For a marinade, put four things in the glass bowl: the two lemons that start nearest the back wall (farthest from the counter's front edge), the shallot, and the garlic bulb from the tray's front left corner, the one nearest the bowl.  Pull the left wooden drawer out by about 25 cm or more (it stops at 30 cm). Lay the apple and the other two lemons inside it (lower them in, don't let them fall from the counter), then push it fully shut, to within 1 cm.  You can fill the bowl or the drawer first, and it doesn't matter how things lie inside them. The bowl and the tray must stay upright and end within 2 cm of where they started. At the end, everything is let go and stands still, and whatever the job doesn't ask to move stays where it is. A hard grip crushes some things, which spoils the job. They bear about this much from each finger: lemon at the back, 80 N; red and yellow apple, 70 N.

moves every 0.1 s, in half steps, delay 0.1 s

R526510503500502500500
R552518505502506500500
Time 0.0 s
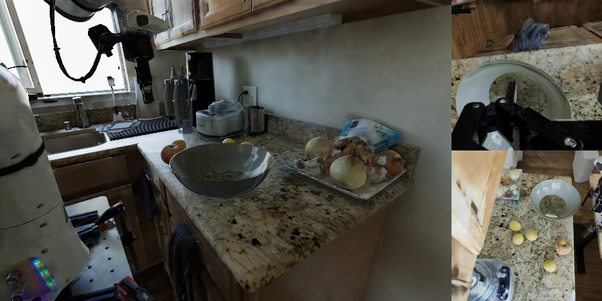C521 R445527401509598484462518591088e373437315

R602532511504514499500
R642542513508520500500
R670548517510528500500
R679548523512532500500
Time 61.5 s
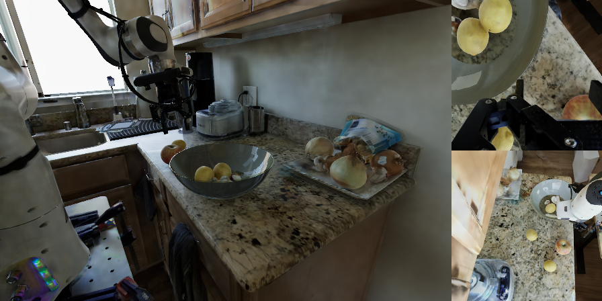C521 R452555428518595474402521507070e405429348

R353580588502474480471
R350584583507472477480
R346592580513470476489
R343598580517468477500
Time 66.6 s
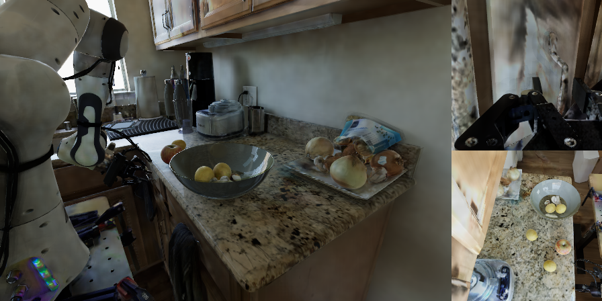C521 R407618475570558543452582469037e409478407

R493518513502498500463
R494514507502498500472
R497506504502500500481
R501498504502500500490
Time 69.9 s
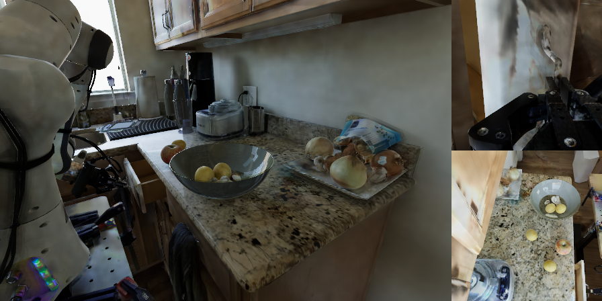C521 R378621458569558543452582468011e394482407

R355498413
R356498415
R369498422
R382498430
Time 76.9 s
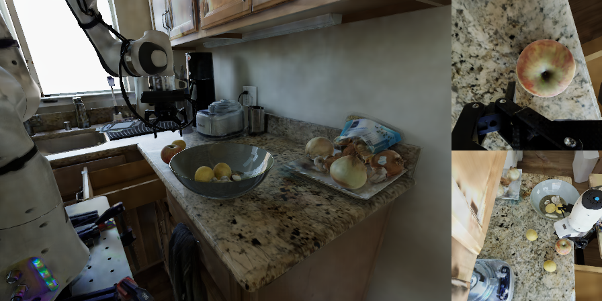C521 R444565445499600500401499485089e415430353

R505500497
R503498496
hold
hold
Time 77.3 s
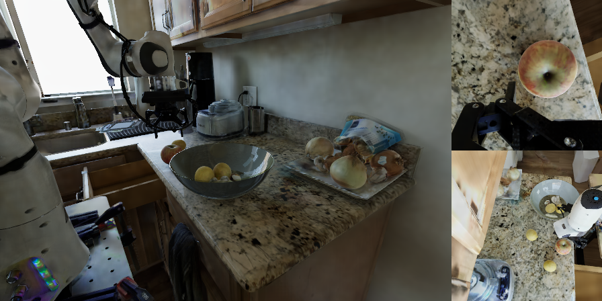C521 R444565445499600500401499485089e415431353

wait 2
R502522498
R502544498
R500566500
R498582502
R496590501503506505500
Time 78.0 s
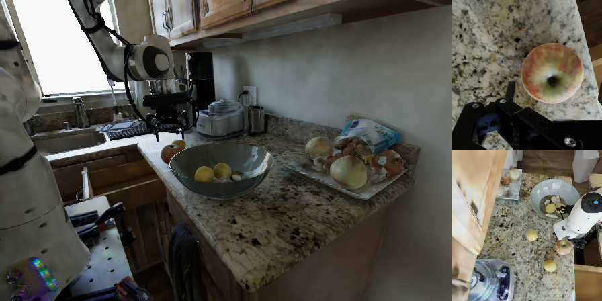C521 R445570444502600499401501483089e421432355

R496592501503506505500
R492582500503506505500
R489570502501504504500
R489546502
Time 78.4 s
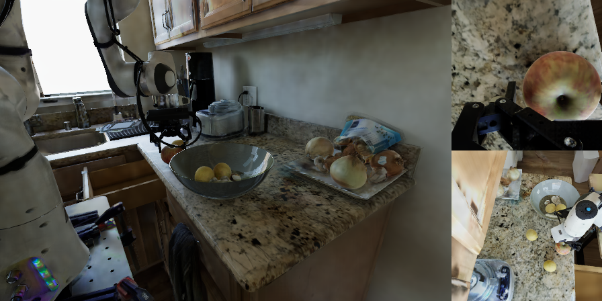C521 R445581444500600500401500483089e430436360

R493528503
R495512505
R496506507
R497504505
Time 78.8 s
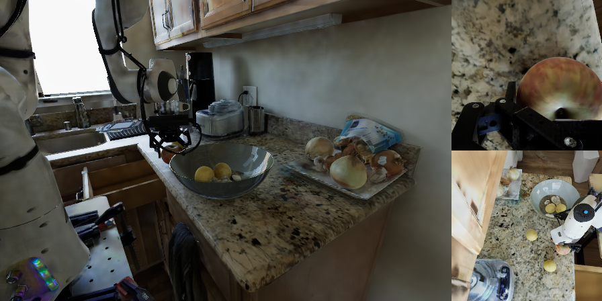C521 R445584444499600499401499483089e433437361

R497506504
R498506502500504498460
R500504502500504498460
R500504500500502500460
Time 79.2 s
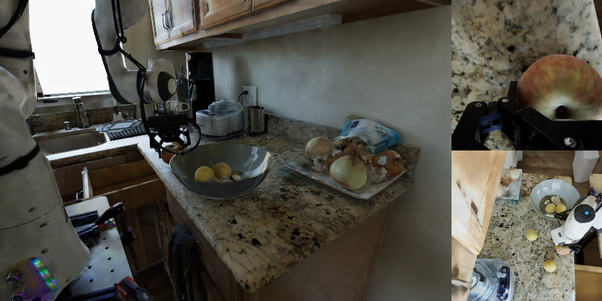C521 R445584445500600500401500485083e433437362

R500504498500500500460
R500504498500500500460
R500504498500500500460
R500488498
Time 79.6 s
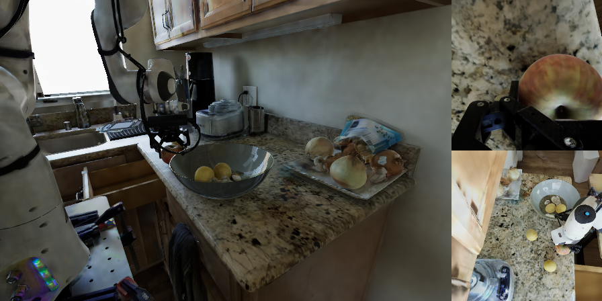C521 R445584445500600500401500485083e432437362

R500470498
R500444498
R500418498
R503410495
R505412487496496497490
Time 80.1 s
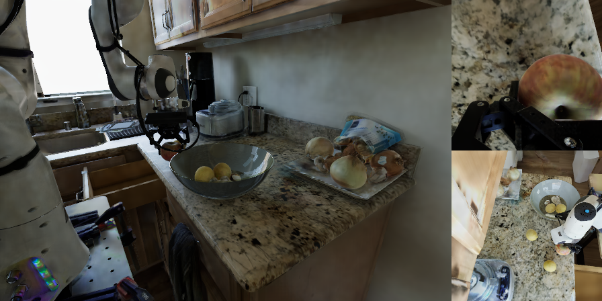C521 R444580446498600502401498488083e430436361

R504436480495494497490
R503456478495494497490
R503474478494494499490
R501482478494494499490
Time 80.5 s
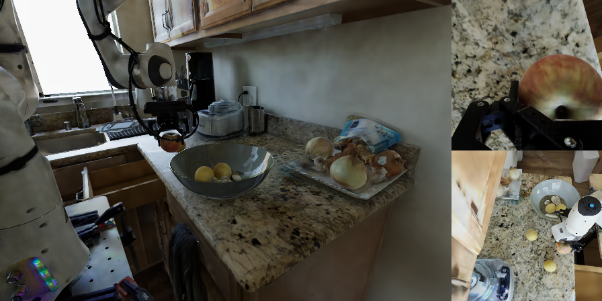C521 R445573447500600502401500488083e424433357

R499486477496496501490
R498486479496496501490
R500486482
R501488486
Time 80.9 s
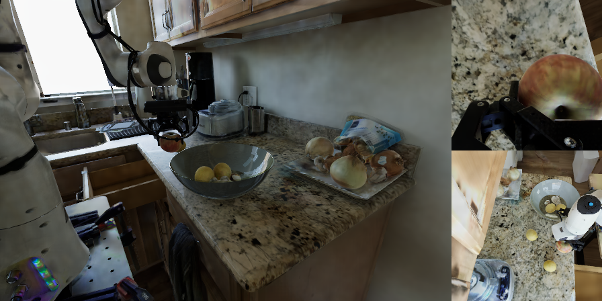C521 R444572445498600501401498486083e422432356

R500492492
R501496496
hold
hold
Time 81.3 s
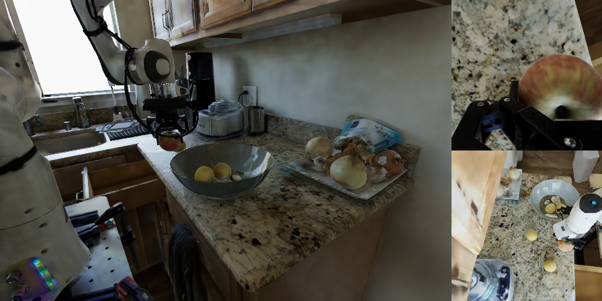C521 R445570444500600500401500485083e420432355

R499502504
R499502504
R499502504
R499502504
R499502504
R499502504
R499502504
R483478513
R467454522
R418444540
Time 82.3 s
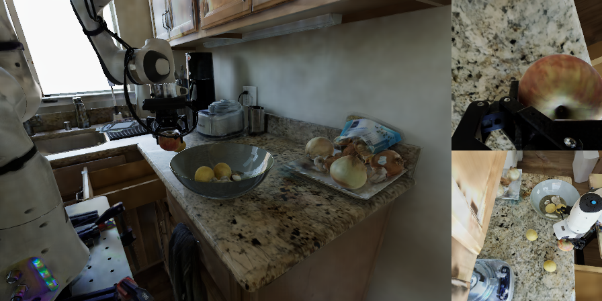C521 R443570445498600501401498486083e418431355

R378440554498496498490
R345476556
R330514552498502500490
R335558545
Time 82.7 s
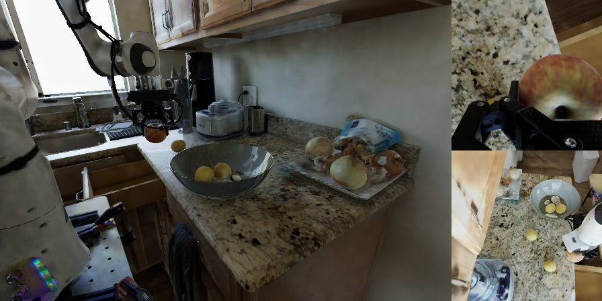C521 R423564452498600501402498482083e416432357

R343590547499504504490
R349614558501506506490
R354632566502506511490
R360646573502508509490
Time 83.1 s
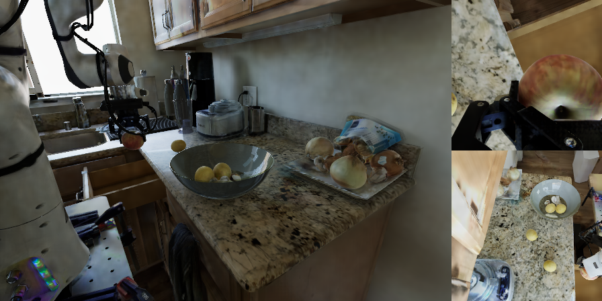C521 R400576456500600499402500481083e421438368

R366656576501508506490
R378668575502508502490
R390678575502508500490
R417676564502506498490
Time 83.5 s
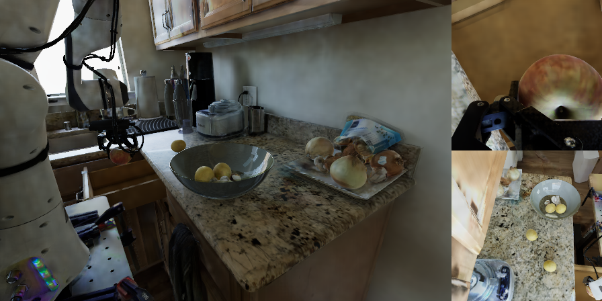C521 R382596464498600499402498483083e423452387

R440670555503506496490
R463646541505506497490
R479622532504506499490
R487592524504504499490
